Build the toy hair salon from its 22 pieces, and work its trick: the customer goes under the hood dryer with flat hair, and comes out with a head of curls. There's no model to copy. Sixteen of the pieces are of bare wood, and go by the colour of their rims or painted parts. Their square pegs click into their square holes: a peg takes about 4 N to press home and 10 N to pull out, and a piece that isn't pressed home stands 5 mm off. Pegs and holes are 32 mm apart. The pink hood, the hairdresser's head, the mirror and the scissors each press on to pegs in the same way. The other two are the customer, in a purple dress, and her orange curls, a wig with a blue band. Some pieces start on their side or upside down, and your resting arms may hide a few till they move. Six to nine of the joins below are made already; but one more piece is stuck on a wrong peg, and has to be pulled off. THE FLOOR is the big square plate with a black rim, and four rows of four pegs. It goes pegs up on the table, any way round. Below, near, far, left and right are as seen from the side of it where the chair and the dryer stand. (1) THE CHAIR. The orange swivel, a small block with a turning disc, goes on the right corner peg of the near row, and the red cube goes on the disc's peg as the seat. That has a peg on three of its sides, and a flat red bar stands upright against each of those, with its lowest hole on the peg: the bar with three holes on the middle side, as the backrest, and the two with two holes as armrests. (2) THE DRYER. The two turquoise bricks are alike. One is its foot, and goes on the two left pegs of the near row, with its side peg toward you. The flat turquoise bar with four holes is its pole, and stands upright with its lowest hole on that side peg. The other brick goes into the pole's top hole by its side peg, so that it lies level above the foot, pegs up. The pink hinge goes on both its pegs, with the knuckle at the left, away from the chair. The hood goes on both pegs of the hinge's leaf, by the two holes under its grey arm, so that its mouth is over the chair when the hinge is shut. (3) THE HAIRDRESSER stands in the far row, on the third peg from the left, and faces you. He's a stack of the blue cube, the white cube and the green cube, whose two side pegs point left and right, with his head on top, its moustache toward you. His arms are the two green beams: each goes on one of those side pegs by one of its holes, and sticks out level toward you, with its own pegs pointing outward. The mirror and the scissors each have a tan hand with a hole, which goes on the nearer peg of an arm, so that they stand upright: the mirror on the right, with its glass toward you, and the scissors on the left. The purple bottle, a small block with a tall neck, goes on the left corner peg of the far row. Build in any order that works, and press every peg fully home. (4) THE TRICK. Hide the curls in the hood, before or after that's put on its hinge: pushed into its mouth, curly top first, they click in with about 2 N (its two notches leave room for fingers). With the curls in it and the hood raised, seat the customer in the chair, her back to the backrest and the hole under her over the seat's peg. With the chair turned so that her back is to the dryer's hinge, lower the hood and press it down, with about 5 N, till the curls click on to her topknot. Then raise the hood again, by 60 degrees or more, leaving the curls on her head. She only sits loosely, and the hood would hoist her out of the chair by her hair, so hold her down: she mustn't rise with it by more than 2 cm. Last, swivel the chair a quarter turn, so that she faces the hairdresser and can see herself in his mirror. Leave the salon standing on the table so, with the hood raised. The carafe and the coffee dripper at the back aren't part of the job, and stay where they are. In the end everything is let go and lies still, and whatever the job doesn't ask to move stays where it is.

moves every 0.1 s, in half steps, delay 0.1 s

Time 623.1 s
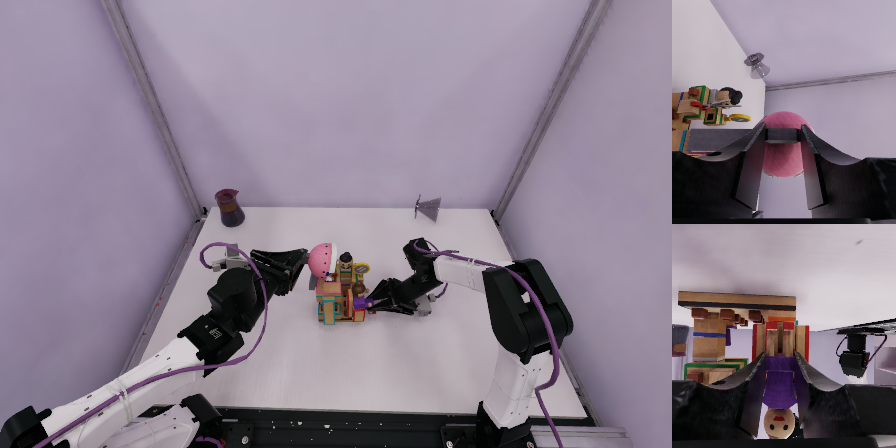C545 R525690358438578497507502400027 L482634360532506595522402499033

L516516509493492549490
L518516508494492550490
L517516507494492550490
L517518507496492551490
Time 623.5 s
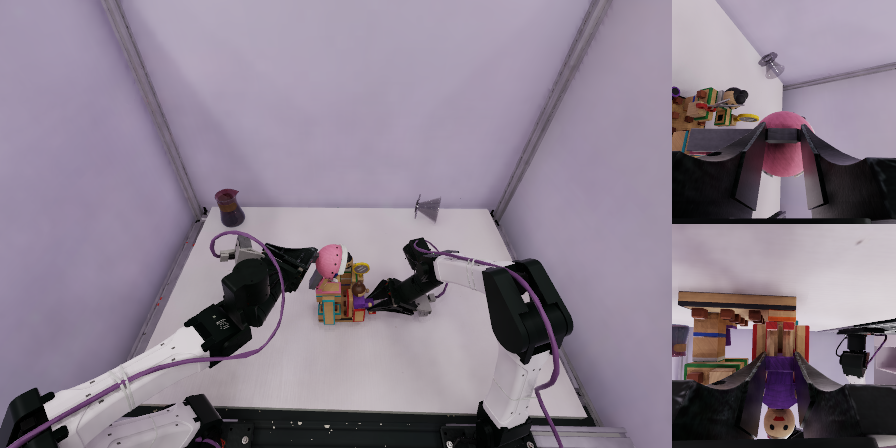C545 R525691358438578497507502400027 L487634360530512595538408500033

L517518507496492551490
L517520507496492551490
L517520507495492553490
L516522505497492554490
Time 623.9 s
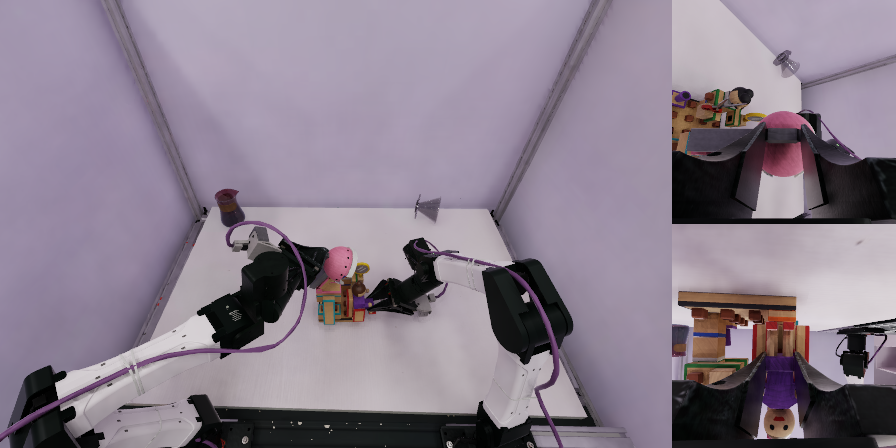C545 R525691358438578497507502400027 L493633360527517595554416499033

L516524505496492555490
L514526504498492556490
L514528504497492558490
L514530504497492558490
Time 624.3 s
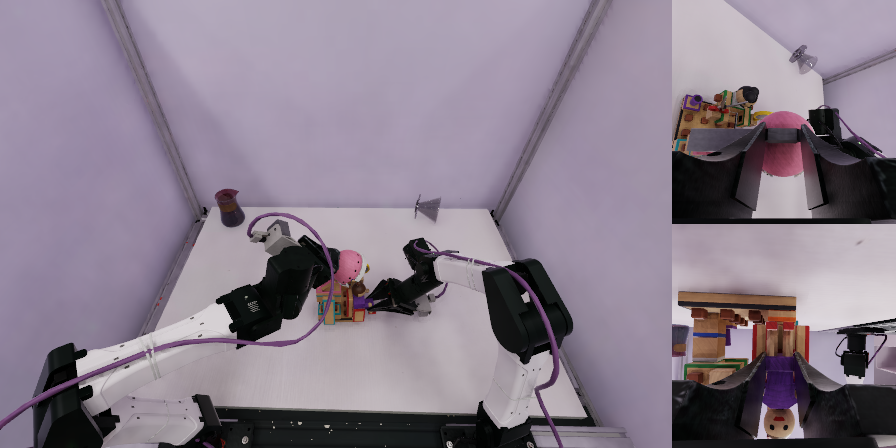C545 R525691358438578497507502400027 L499635360523522595570429499033

L514530504497492561490
L514532504497492561490
L512534503497494561490
L512534503497494561490
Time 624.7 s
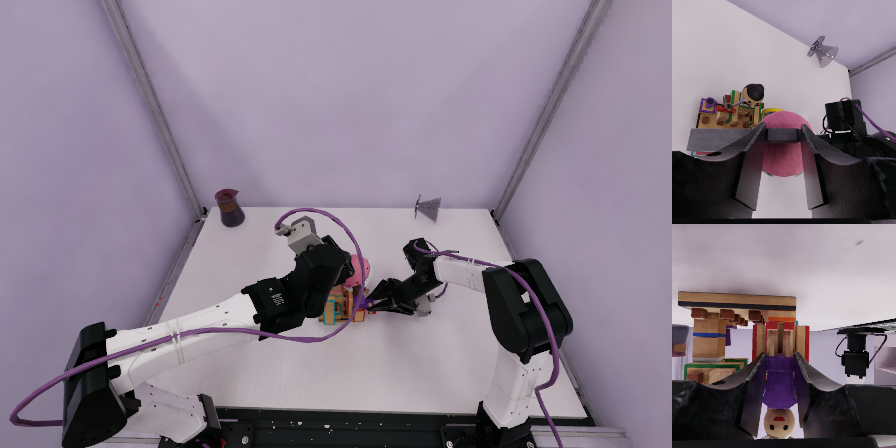C545 R525691358438578497507502400027 L505637360518527595584446500033

L512536503498494559490
L515536502498494556490
L515534502500496553490
L511532502500496548490
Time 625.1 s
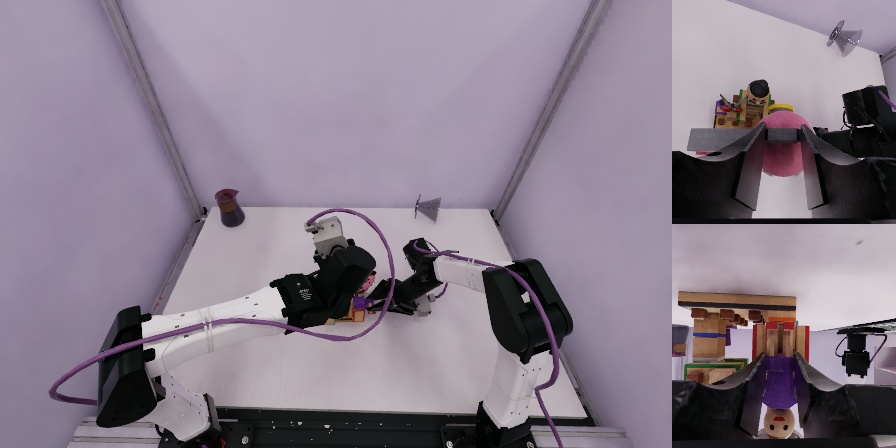C545 R525691358438578497507502400027 L510641360512531594594466500033

L509530501498496543490
L506526501499496538490
L506526501498496536490
L504522500500496532490
